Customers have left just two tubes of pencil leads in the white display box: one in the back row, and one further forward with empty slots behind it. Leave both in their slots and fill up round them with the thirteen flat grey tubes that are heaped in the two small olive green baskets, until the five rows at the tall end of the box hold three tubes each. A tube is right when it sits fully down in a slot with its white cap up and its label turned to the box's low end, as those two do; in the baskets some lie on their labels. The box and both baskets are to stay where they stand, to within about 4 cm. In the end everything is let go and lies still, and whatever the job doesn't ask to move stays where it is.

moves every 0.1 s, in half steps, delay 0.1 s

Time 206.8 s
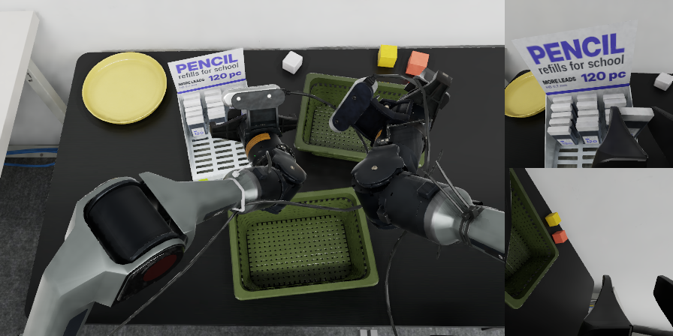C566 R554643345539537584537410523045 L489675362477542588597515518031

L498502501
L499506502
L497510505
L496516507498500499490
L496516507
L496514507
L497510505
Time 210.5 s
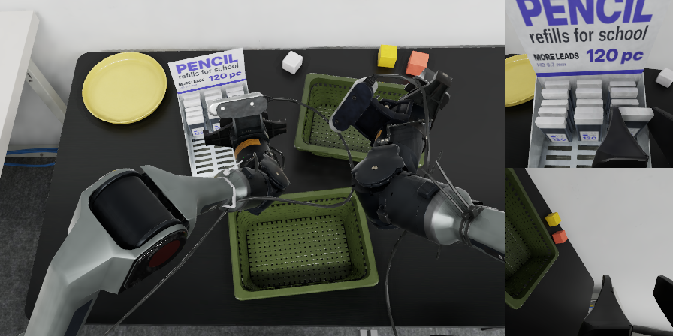C566 R554643345539537584537410523045 L486684364483544588598503518031

L499500502501500498514
L498500501502500499508
L499496496
L498494494
L499480482
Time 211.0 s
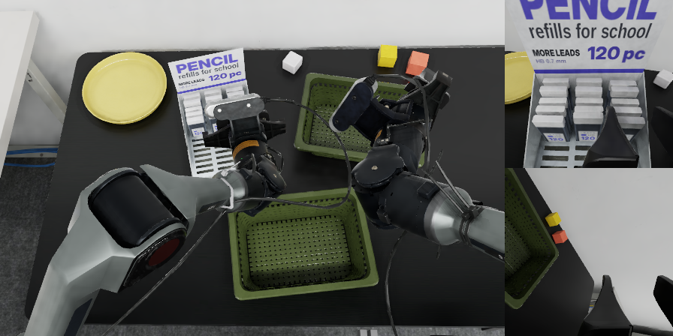C566 R554643345539537584537410523045 L486685364484544589598500517039

L500464473
L495444454499498502500
L489432439
L459442429496498501500
L433456426492498500500
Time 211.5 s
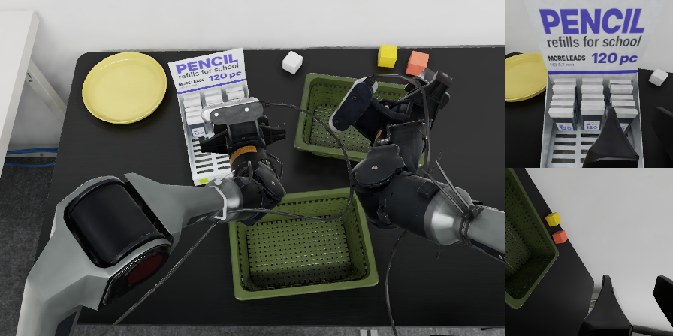C566 R554643345539537584537410523045 L485679359485545588599500517039

L423476435492496500500
L428490444491496498500
L450498462493496498500
L473496479
L489494491
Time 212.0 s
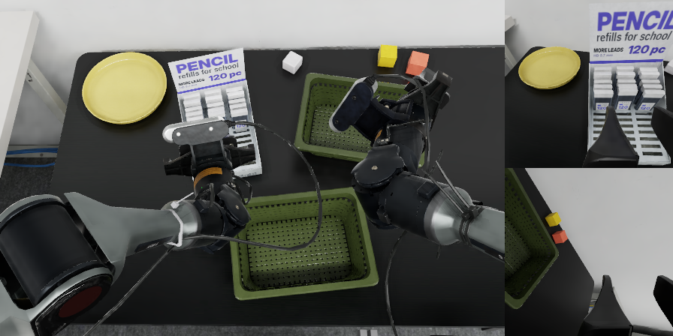C566 R554643345539537584537410523045 L472674345484550585598502517039

L495492497
L496492499
L496492499
L496492499
L496494499
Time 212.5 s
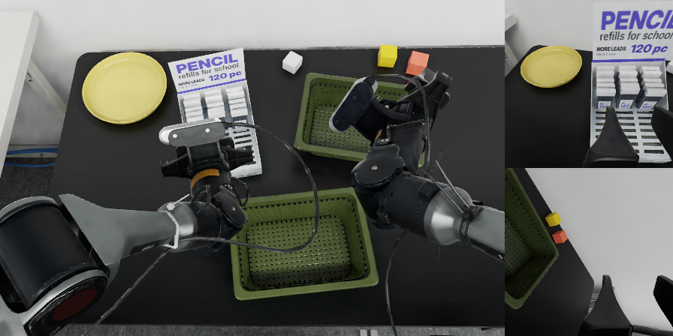C566 R554643345539537584537410523045 L472674345484550585598501518039

L498496499
hold
hold
hold
hold
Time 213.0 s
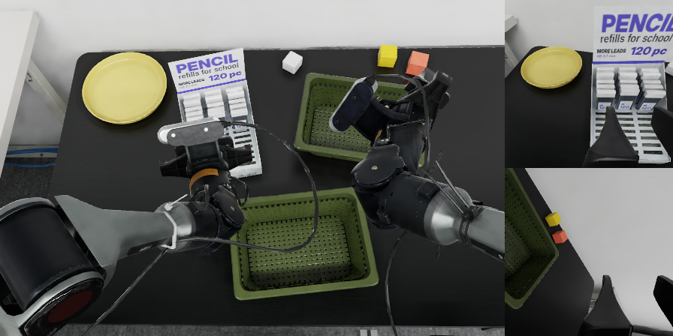C566 R554643345539537584537410523045 L471673345484550585598501518039

hold
hold
hold
hold
hold
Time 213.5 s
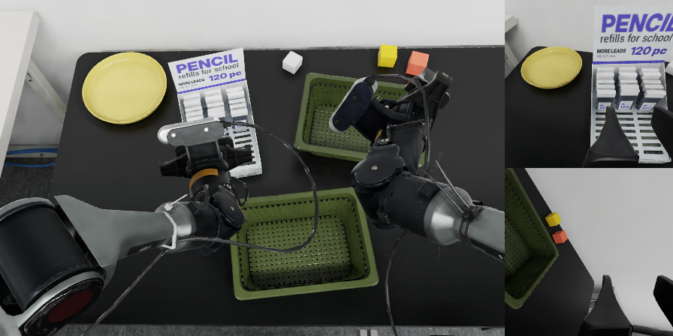C566 R554643345539537584537410523045 L471673345484550585598501517039

hold
hold
hold
hold
hold
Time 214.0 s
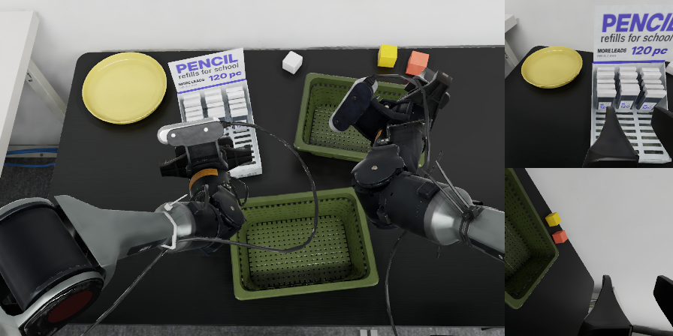C566 R554643345539537584537410523045 L471673345484550585598501518039

done
